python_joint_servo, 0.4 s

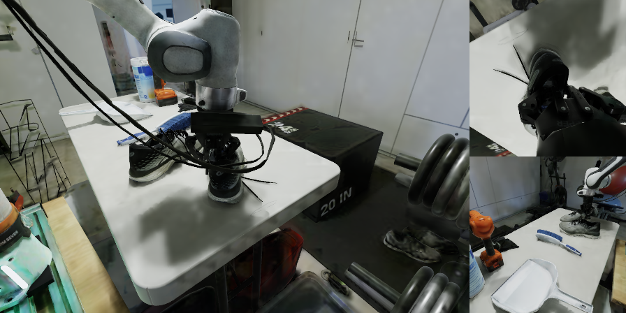R joints 5 2 -27 -134 5 130 -84, 441 -174 57, -11 7 -99, -84 53 13, 20. Camera 134 -600 403, 58 63 -51, 73 -69 -3
arm.servo_j([0.092, 0.039, -0.478, -2.339, 0.080, 2.261, -1.458])
arm.gripper.move(0.020)

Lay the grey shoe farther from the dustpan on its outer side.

arm.servo_j([0.088, -0.065, -0.471, -2.299, 0.012, 2.136, -1.401])
arm.gripper.move(0.000)
